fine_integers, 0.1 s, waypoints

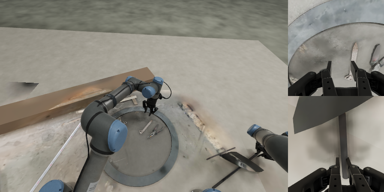R 304 -872 17, 0 0 -100, 89 45 0, 14. L 564 -62 81, -26 18 -95, -58 -82 0, 41. Camera -44 -27 977, 66 0 -75, 4 -100 3
30372,-87168,1728,-16402,-26786,1,1374,56409,-6222,8138,-28703,9089,4599,4074

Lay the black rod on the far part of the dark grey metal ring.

28930,-88165,1609,-17140,-26324,-67,47,56433,-6232,8223,-28778,9066,4609,4058
